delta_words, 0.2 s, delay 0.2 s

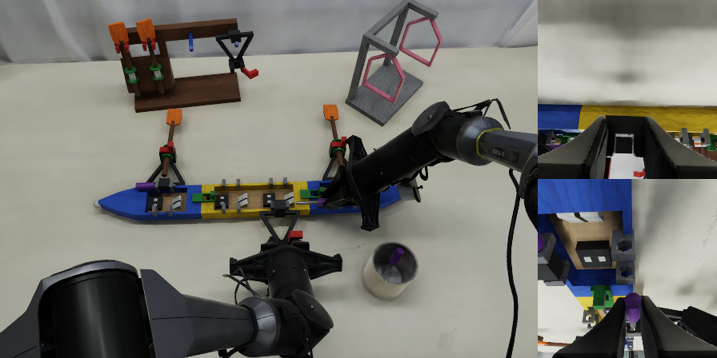R 117 649 355, -57 82 -3, 5 0 -100, 11. L 33 666 279, -3 67 74, -100 -1 -4, 27. Camera 713, 1 85 52, 100 -2 0

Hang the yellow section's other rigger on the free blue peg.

R right 18 up 46 near 19 tipaway 7 ccw 11 tipright 8 close 11 L left 4 up 42 near 1 ccw 6 tipright 7 close 11
